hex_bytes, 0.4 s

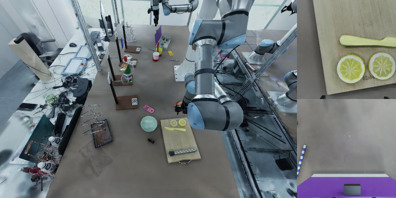R 120 755 1755, 12 99 -4, 32 0 95, 55. L 300 905 514, 0 100 -10, -100 0 7, 87. Camera 996, 2 80 59, 100 -2 0

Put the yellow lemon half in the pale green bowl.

80080080080080080060E7FA80180480780B7F9001
